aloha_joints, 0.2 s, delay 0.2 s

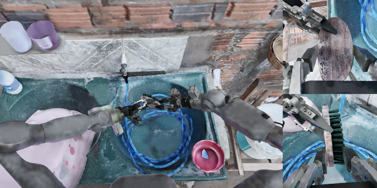R joints 59 31 -108 101 88 -10 -33, 504 -86 118, 23 78 -58, 92 -37 -14, 30. L joints 127 51 -71 -111 7 0 -18, 509 -52 125, 42 -83 -35, 0 39 -92, 64. Camera 56 -2 1124, 45 0 -89, -3 -100 -2
[2.221, 0.895, -1.236, -1.942, 0.121, 0.000, -0.311, 0.73, 1.036, 0.541, -1.883, 1.770, 1.540, -0.166, -0.584, 0.34]

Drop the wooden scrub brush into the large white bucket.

[2.222, 0.895, -1.236, -1.942, 0.121, 0.000, -0.311, 0.34, 1.037, 0.540, -1.883, 1.772, 1.540, -0.170, -0.582, 0.00]
